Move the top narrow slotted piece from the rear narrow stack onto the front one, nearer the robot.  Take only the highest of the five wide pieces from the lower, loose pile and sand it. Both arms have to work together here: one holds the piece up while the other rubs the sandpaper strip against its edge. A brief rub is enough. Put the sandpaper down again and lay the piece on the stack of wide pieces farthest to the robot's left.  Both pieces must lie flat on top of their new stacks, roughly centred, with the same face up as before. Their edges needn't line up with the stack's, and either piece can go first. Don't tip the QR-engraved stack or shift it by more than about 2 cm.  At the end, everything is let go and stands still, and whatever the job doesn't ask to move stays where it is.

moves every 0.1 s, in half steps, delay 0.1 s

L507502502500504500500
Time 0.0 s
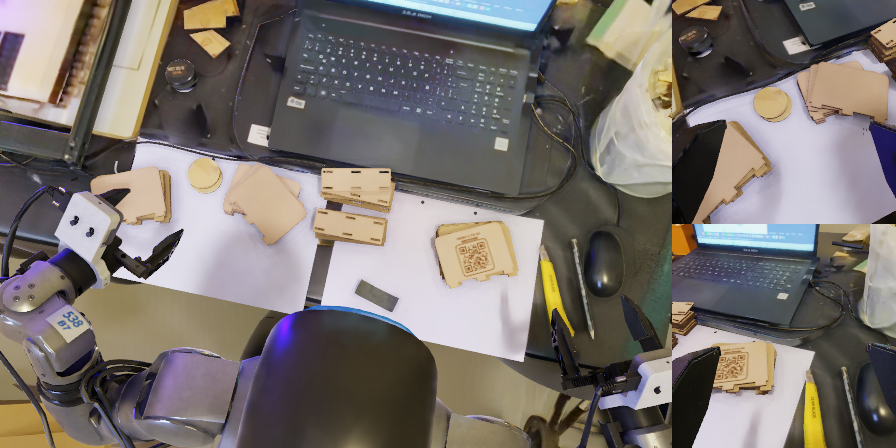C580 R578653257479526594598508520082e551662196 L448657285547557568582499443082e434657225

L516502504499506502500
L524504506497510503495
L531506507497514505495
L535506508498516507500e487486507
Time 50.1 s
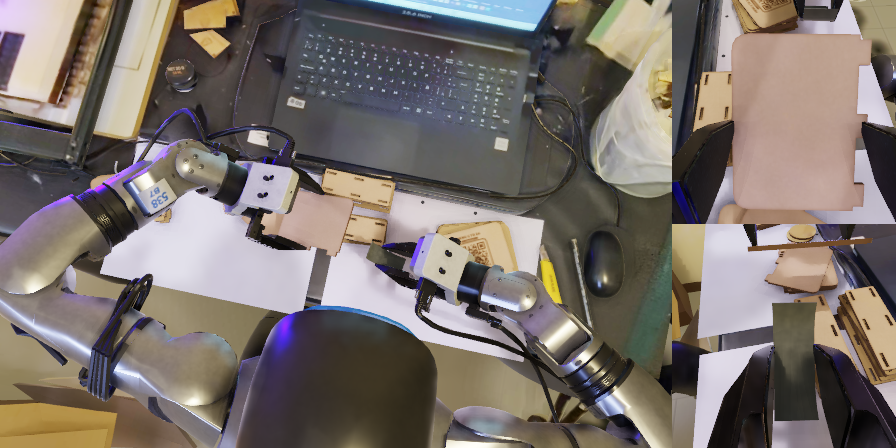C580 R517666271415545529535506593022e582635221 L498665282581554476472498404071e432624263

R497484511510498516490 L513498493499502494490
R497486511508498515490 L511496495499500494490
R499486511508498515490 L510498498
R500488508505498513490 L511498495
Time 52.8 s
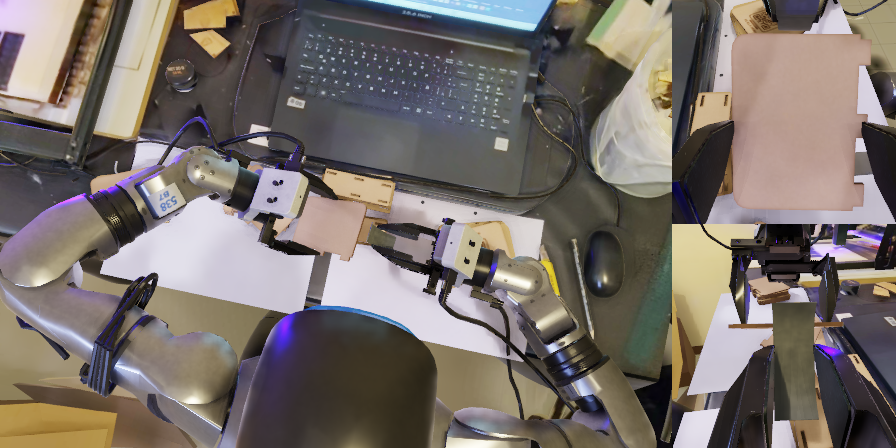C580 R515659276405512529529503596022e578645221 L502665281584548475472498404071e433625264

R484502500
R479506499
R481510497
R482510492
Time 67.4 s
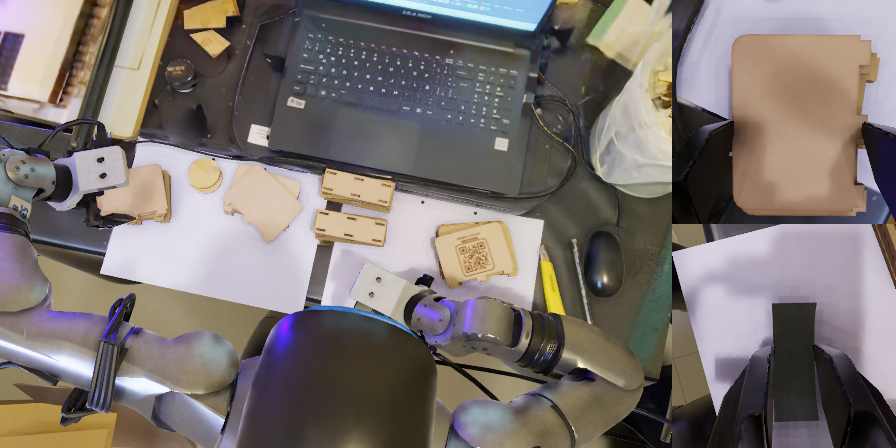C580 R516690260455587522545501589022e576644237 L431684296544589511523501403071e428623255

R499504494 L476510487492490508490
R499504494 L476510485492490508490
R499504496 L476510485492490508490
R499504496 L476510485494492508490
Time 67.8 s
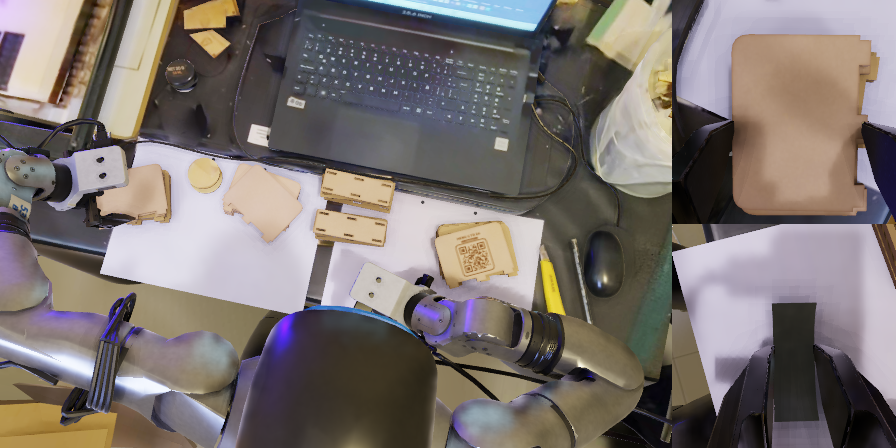C580 R516690260455587522545501589022e576644237 L431684296544589511523501403071e428623255

R499504494 L476510485494492508490
R499504494 L476508485492492508490
R499504494496500499514 L476508485492490508514
R499504494496500499513 L476510485492490508512
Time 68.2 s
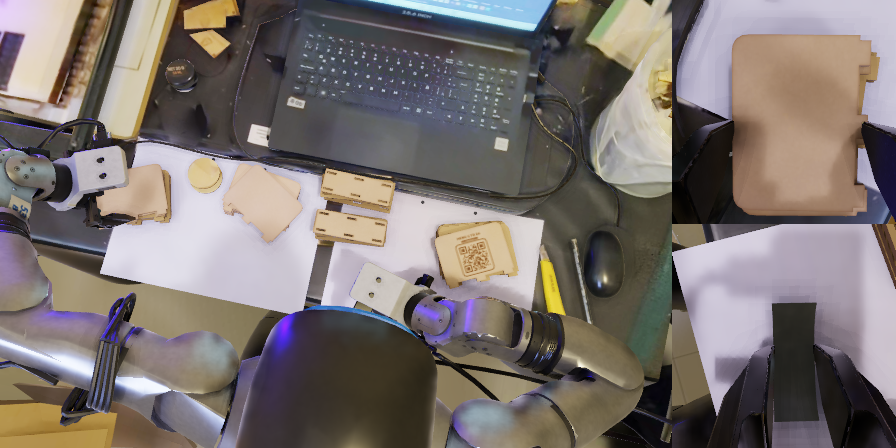C580 R516690260455587522545501589022e576644237 L431684296544589511523501403072e428623255

R500504494496500499510 L476510487494492508509
R499504490 L474508488494492508500
R497504488 L474506488494492508500
R497504488494500501500 L472506488494490510500
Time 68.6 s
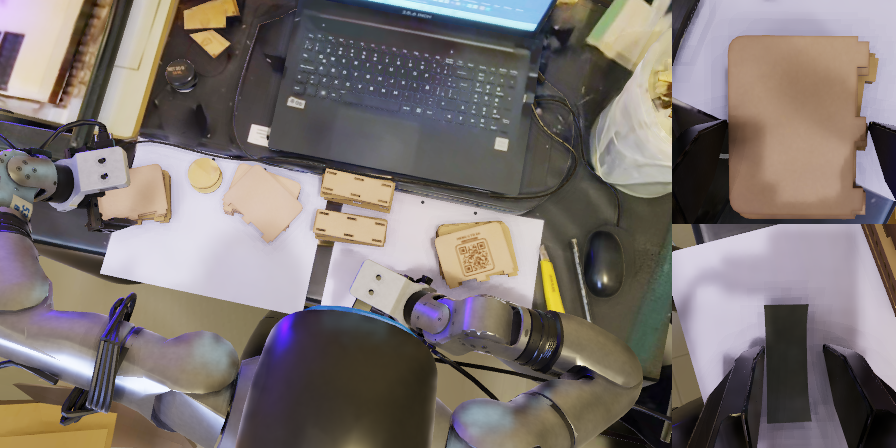C580 R517690261456587523546499589033e575644238 L431684295544589511523500403081e428623255

R497504488 L475506490496490509500
R497500488494498501500 L475502490494492508500
R497496488494498501500 L474498488494492508500
R499484490494498501500 L473486490496492509500
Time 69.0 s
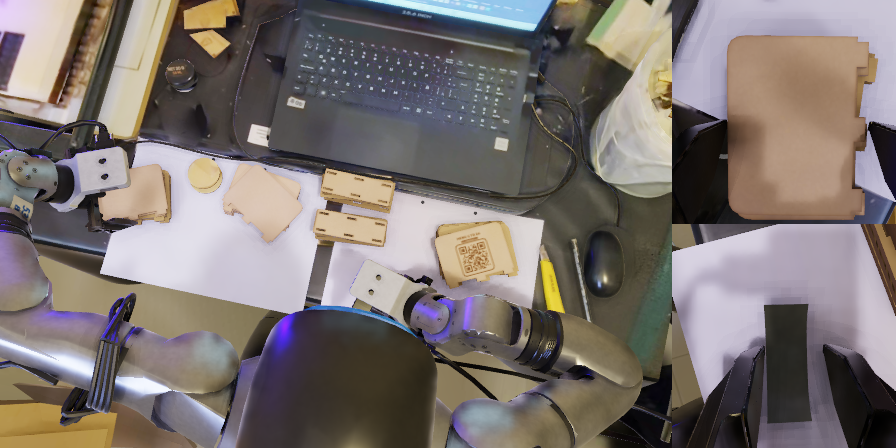C580 R517690261457587523546500589033e575644238 L431684295544589510523500403081e428622255

R500474494 L473476492496490509500
R502466501 L475472490496490507500
R505464503 L477472489494490508500
R508466506 L477472489496492507500
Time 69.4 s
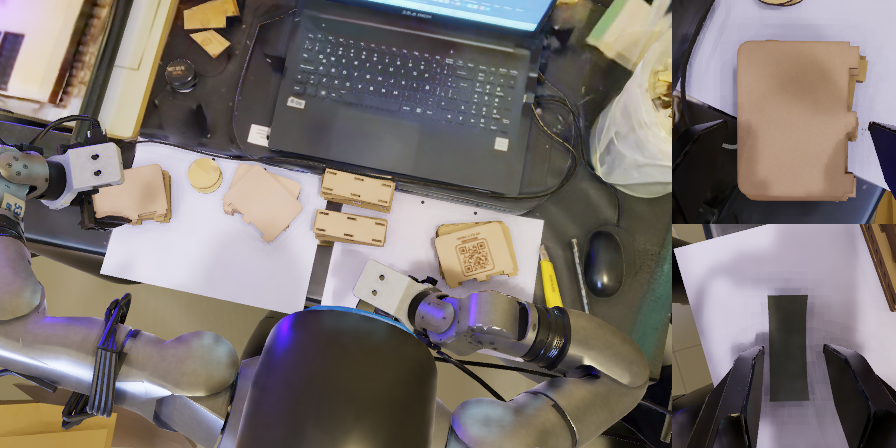C580 R518687261458588521546501589033e576641239 L430680295543590511523501403081e428620254

R503468503500500506500 L477476491496492507500
R505472505500500506500 L477482491496492507500
R510472508500500506500 L479482491494490508500
R513470511500500506500 L479482491494490508500
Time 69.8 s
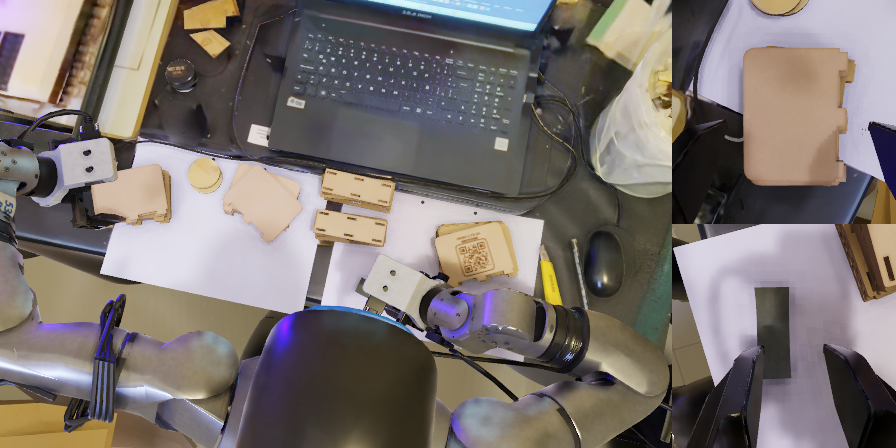C580 R521683261458589521546501589033e578637238 L430675295543590511522501403081e428618252

R514470513501498506500 L479482491495490505500
R510472514501498506500 L477486491495490505500
R506476515503498505500 L478490493495490505500
R503480514 L478494495496490507500
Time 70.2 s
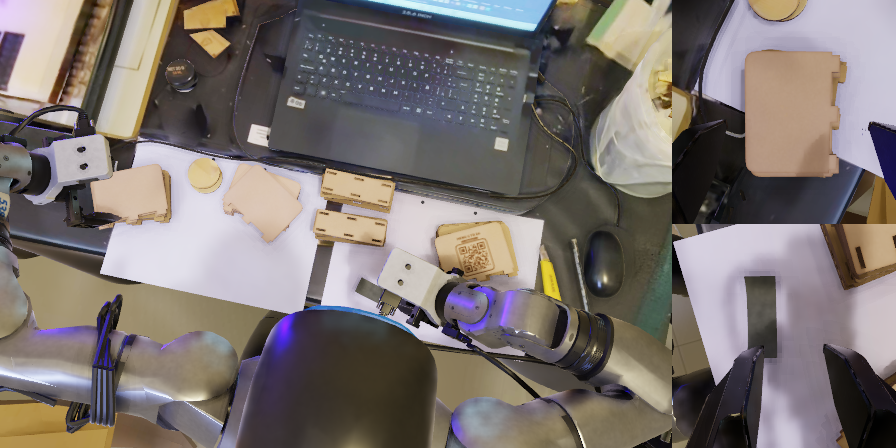C580 R525680262458589519546503589033e581632236 L430672295543590510522500403081e427617251

R505484513 L478498493496490507500
R503486514 L478498493498490507500
R503486512 L480500493497490505500
R501486510 L480500493497490505500
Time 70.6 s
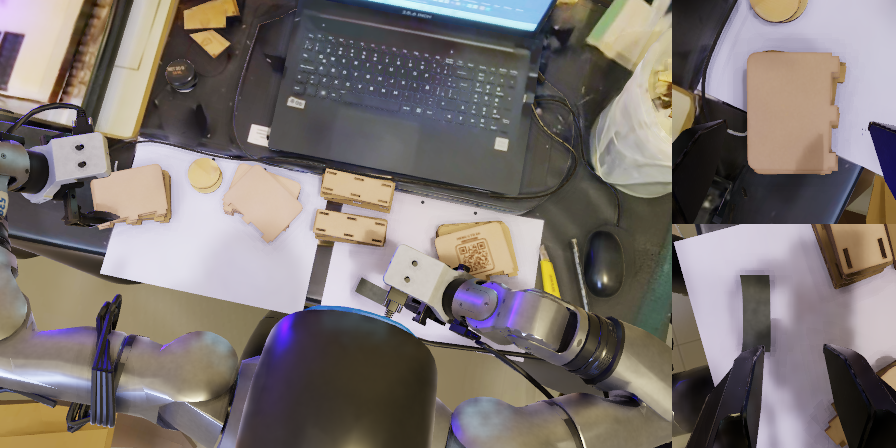C580 R526677263457588518545503589033e581630235 L430671295542590510522500403081e427617251

R503486512 L480500495497490505500
R501488510 L480498493497490505500
R503488512 L480498495497490505500
R501488512 L480498495497490505500
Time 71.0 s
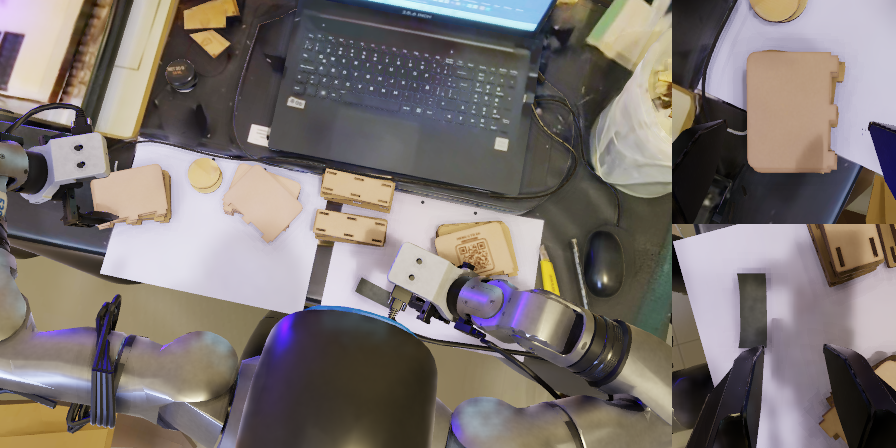C580 R527676263457588518545503589033e582628234 L430670295542590510523500403081e427617251

R503490512 L482498494495490505500
R501490510 L480500495495490505500
R501490512 L480502493495490505500
R500490508 L480504493497490505500
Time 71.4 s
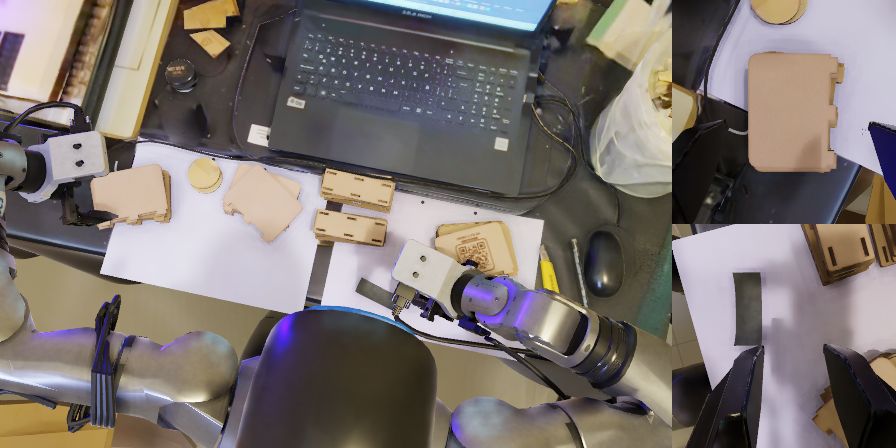C580 R528675264457588519545503589033e582627233 L430670295543590510523500403081e427617250

R502490510 L480504495498490507500
R503488512 L480504493497490505500
R501488512 L480504493495490505500
R501490510 L478504493495490505500
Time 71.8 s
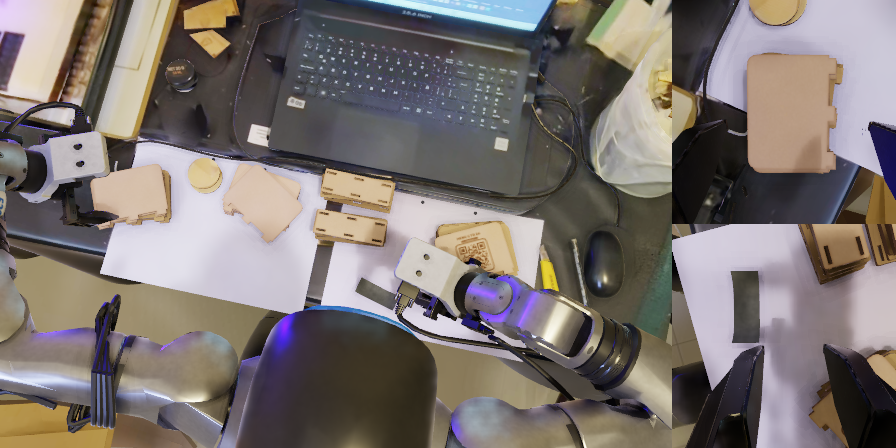C580 R529675264457588519545503589033e582626233 L430670295543590510522500402081e427616250

R498492509 L478504493495490505500
R498494509 L480504493496490507500
R496494507 L480504493497490505500
R496494507 L480504493497490505500
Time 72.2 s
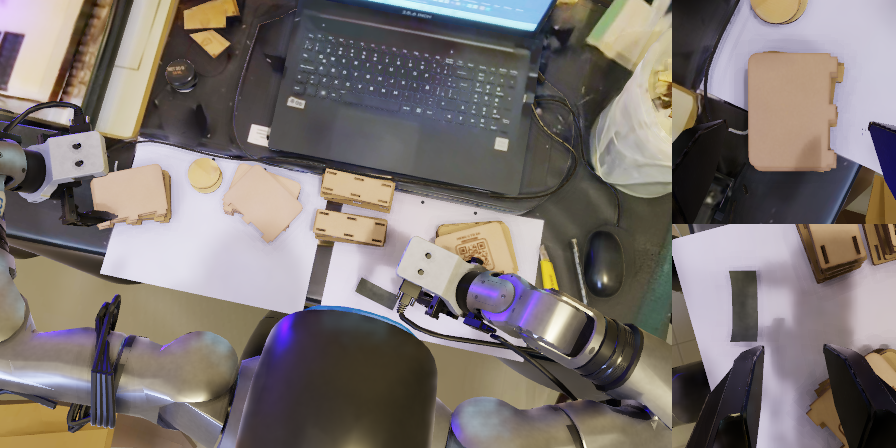C580 R529674265456588519545503589033e582626232 L430670295542590510522500403081e427617251

R498494507 L480502495497490505500
R497494505 L478504493495490505500
R498494507 L478504493495490505500
R496494507 L478504493496490507500
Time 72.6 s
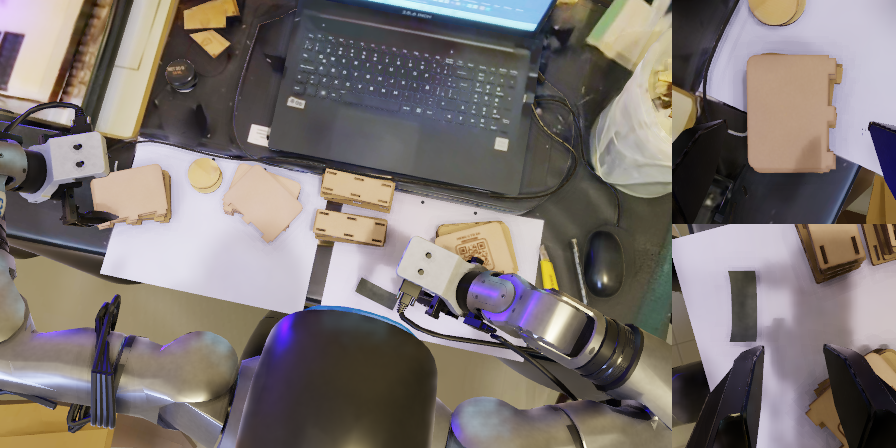C580 R529674265457588519545503589033e582626232 L430670295543590510522500402081e427616250

R495494505 L480504493495490505500
R495494505 L480504493495490505500
R498494507 L480504495497490505500
R498494507 L480504495497490505500
